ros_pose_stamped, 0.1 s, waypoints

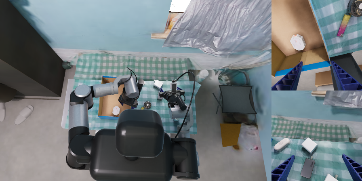R 430 -236 175, 78 13 -61, 15 -99 -1, 103. L 289 53 155, -17 9 -98, -33 -94 -3, 65. Camera 27 -12 1341, 30 1 -95, 3 -100 0
right_pose: {position: {x: 0.4297, y: -0.2360, z: 0.1752}, orientation: {x: -0.895, y: -0.066, z: -0.439, w: 0.038}}
right_gripper: {position: 0.1034}
left_pose: {position: {x: 0.2890, y: 0.0531, z: 0.1554}, orientation: {x: -0.981, y: 0.167, z: 0.090, w: 0.031}}
left_gripper: {position: 0.0650}

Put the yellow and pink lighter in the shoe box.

right_pose: {position: {x: 0.4243, y: -0.2491, z: 0.1873}, orientation: {x: -0.901, y: -0.067, z: -0.427, w: 0.036}}
left_pose: {position: {x: 0.2849, y: 0.0102, z: 0.1614}, orientation: {x: -0.981, y: 0.178, z: 0.073, w: 0.022}}
left_gripper: {position: 0.0648}
